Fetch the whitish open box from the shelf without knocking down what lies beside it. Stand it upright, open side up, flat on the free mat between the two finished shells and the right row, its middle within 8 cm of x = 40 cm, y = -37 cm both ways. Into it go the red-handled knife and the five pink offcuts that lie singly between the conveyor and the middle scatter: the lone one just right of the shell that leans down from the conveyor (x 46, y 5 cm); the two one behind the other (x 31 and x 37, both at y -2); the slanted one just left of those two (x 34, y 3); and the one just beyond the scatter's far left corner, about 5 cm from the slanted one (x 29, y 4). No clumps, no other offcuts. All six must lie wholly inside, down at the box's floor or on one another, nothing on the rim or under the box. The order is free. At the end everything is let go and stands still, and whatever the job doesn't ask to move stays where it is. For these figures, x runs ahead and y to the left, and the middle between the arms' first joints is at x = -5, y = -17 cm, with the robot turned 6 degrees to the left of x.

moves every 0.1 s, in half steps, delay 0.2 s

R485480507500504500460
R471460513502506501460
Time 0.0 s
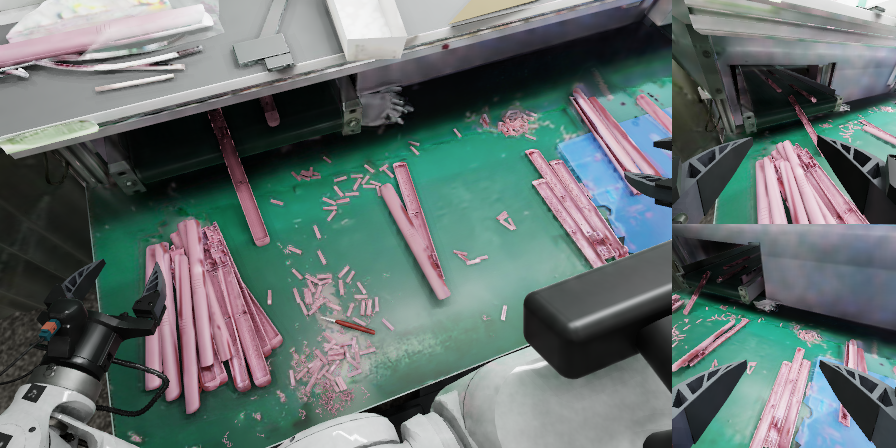C562 R622644351446557563575498566089e656614233 L421645308508529595600498492090e479665218

R444426524504508501460
R428406532503514502479
R423404531506510502492
R431412527507508500500e532492572
R441422524506508499500e531468569
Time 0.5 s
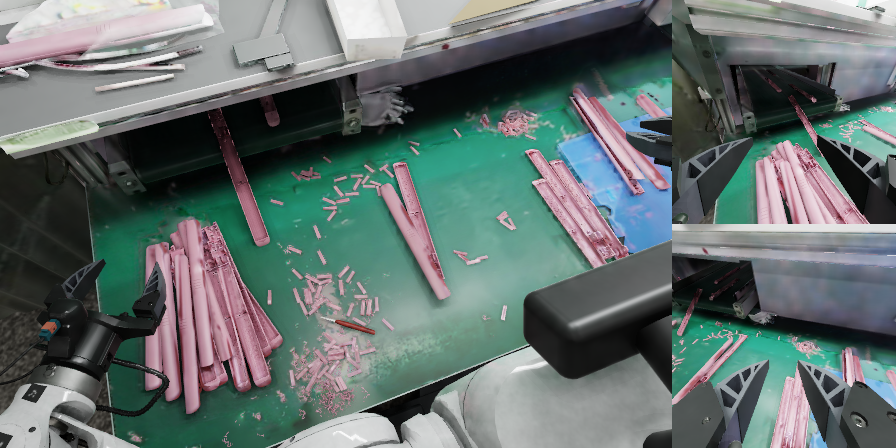C562 R612629356452556568582500557035e659617241 L421645308508529595600498492090e479665218

R446436520502508497500
R448436521503508500500
R446434520503506500500
R445434522503508500500e516424570
R444432524503508500500e509424580
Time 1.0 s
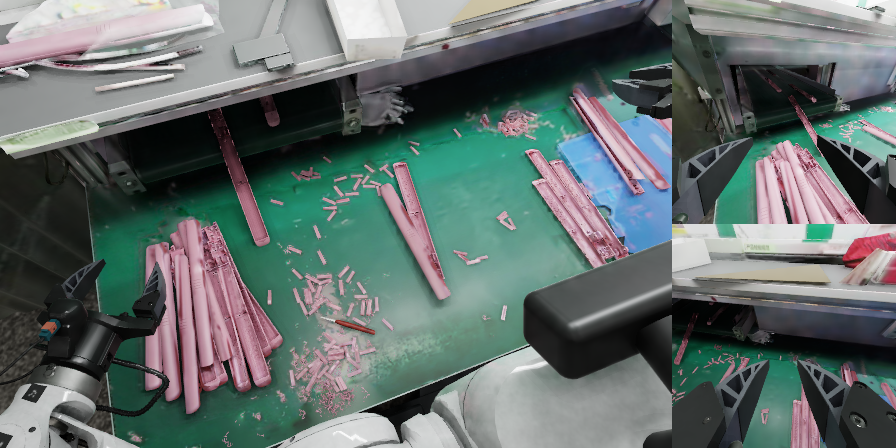C562 R598610363459553574588500548035e666611261 L421645308508529595600498492090e479665218

R441438524503508500500
R432438525503508500500
R421442524500506500500
R411442525500506503500
R390448529499506502500
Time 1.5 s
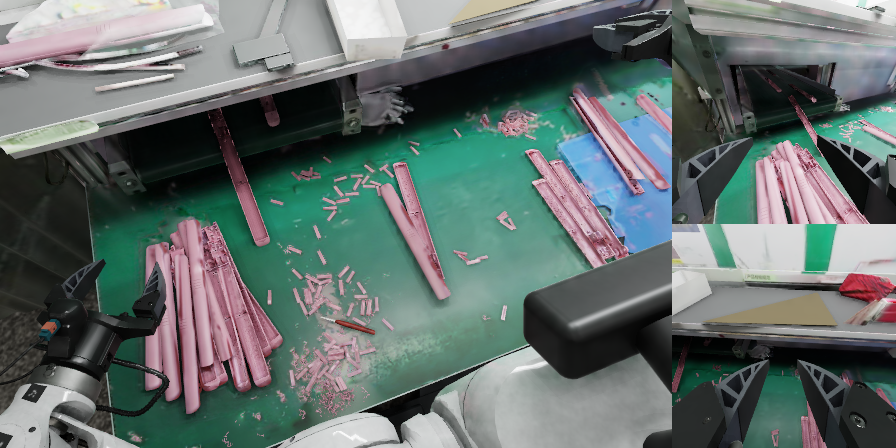C562 R584594370468552579592500538035e664597287 L421645308508529595600498492090e479665218

R372454531496506502500
R357468530493504500500
R364476538494510495500e390378564
R363490537492508494500
R363494537491506496500
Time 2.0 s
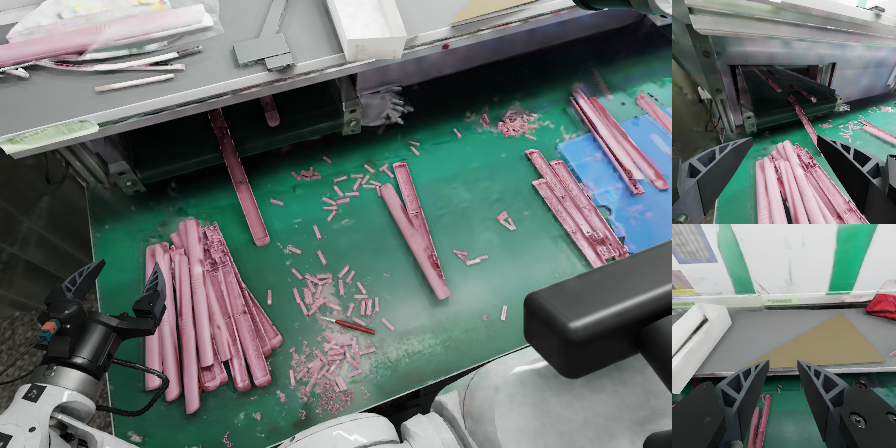C562 R555583378473555579595503530035e641584322 L421645308508529595600498492090e479665218

R361498536490506497500
R362496534491508499500e363430510
R389498528494506498500e387436493
R419494523498506496500
R458500514
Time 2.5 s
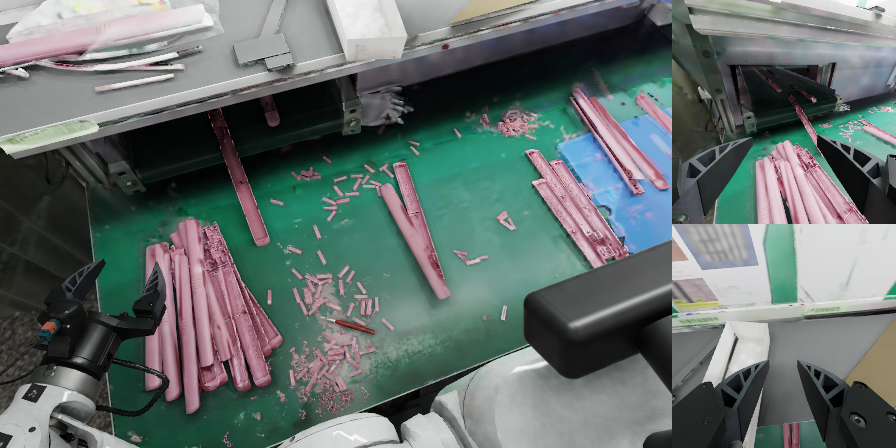C562 R520581387479562576597504524035e610565331 L421645308508529595600498492090e479665218

R484502501
Re499492494
hold
hold
hold
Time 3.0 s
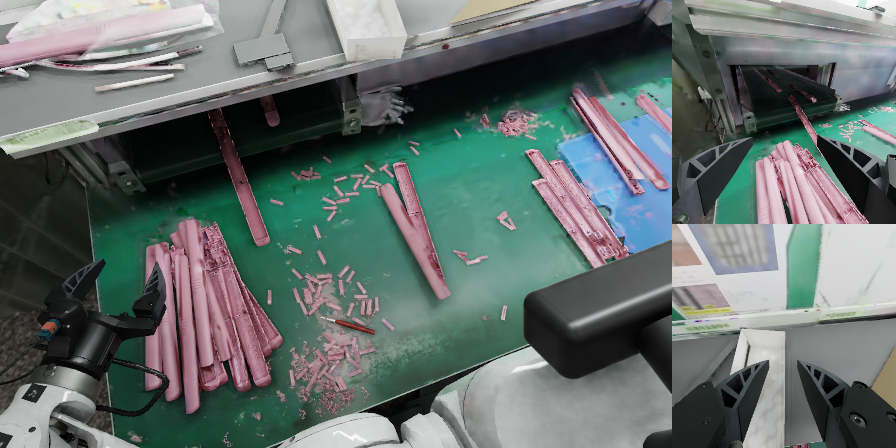C562 R513581389481563576598503521035e600560330 L421645308508529595600498492090e479665218

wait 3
R494520518500502500495
R490540535500502500495
R490552537
R494548533e493502500
R495544528e494496498
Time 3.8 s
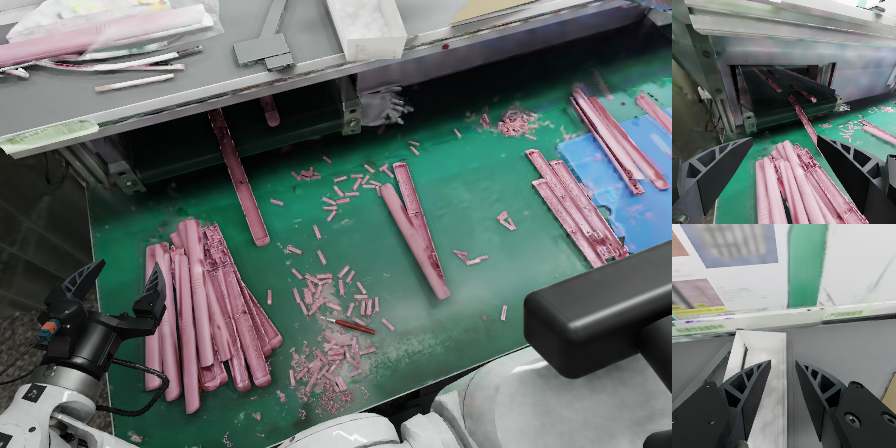C562 R511586394482562576598503521031e598562331 L421645308508529595600498492090e479665218

R499540529
R498524516500502500470
R502512504498500499470
R500500500500500500485
hold
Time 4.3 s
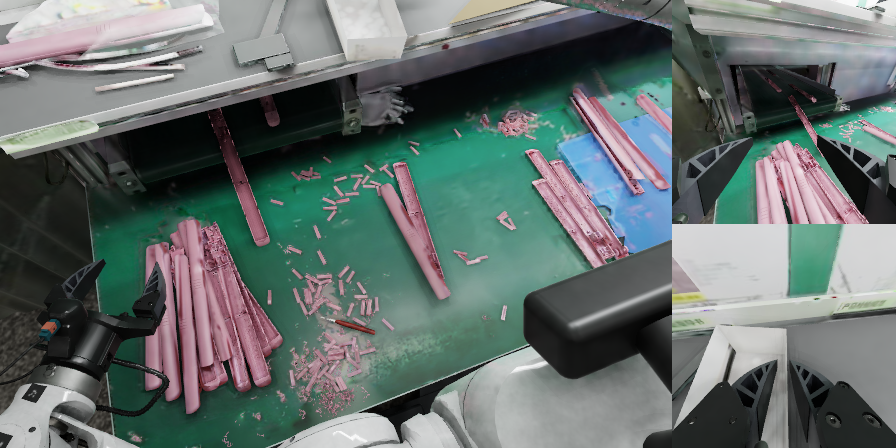C562 R510595399482563576598503520009e597563332 L421645308508529595600498492090e479665218

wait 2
R505488496
R510474493
R511462491
R511462491
R508476496e507482487
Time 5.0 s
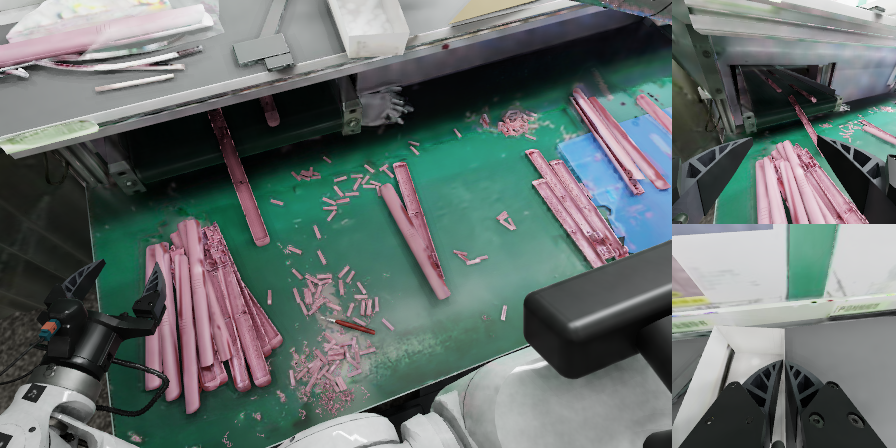C562 R511592398482563576598503520002e598562331 L421645308508529595600498492090e479665218

R506490499e504486491
R505498504
hold
hold
hold
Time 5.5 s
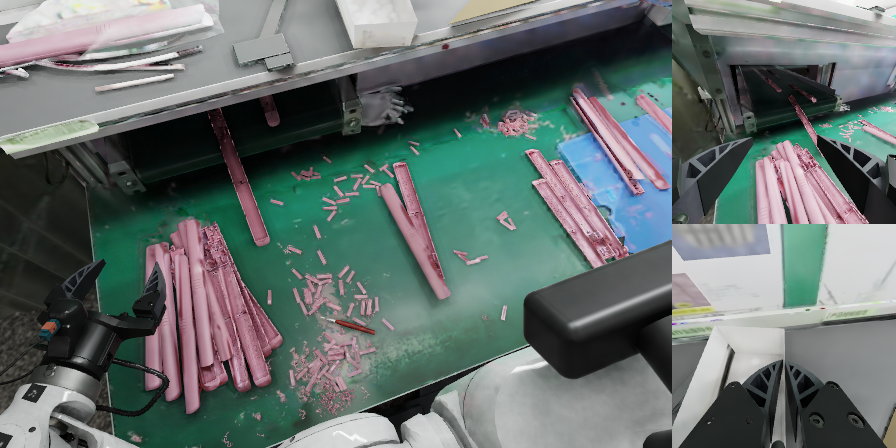C562 R512588397482563576598503520002e600559329 L421645308508529595600498492090e479665218

R523500489
R547500479500498500499
R586498466500496500499
R614498451
R627496446500496500499
R627498443500494500499e633524445
R630498443500494503499e631534434
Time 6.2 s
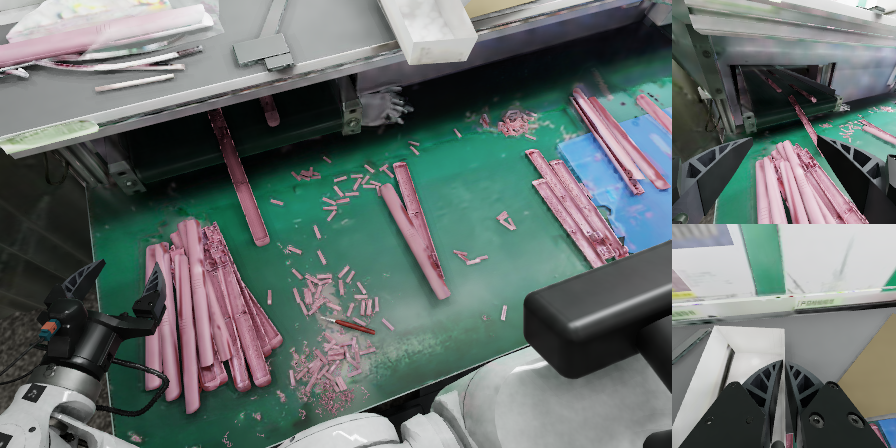C562 R531588389481563575597503523002e619562325 L421645308508529595600498492090e479665218

R631500444
R631512449500496500499
R627522451502496501499
R608560467500498503499
R590594481
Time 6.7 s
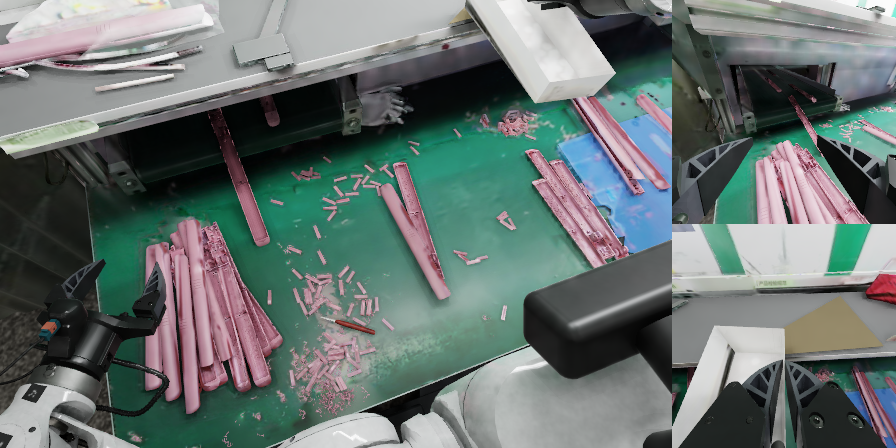C562 R564589375477563574596502528002e649575310 L421645308508529595600498492090e479665218

R565624495
R545634505498498503499
R529636511496492502499
R521632515496490499499
R506620519496482499499
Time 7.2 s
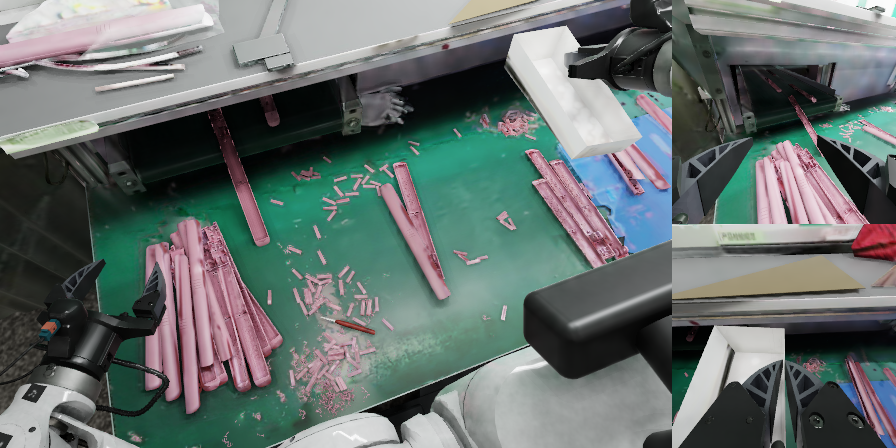C562 R582615374474561575595503531002e663603294 L421645308508529595600498492090e479665218

R494610523494476501499
R485598531496472499499
R474592536496466499499
R465592542497458498499
R463594548498456499499
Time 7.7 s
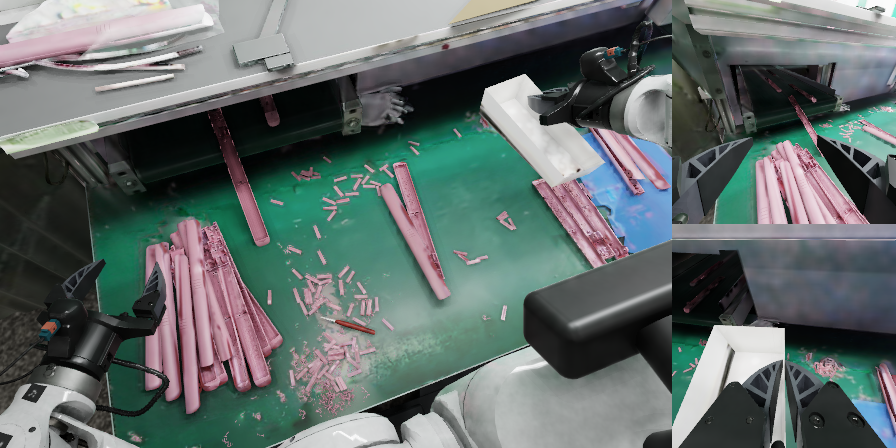C562 R580642381458562566586503552002e664611288 L421645308508529595600498492090e479665218

R461604551497452498499
R458614556498448496499
R468616548500458493499
R479616536499470492499
R489610519496484495499
